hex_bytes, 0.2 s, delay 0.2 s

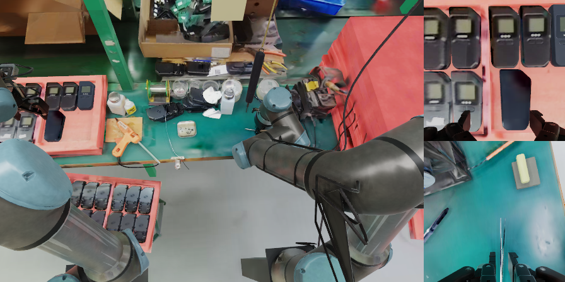R 234 1006 466, 2 99 14, -14 15 -98, 20. L -539 869 428, 0 100 0, 100 0 6, 80. Camera 1035, 5 92 38, 100 -5 0

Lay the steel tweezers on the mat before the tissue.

800807813802800808C64800800800800800800163
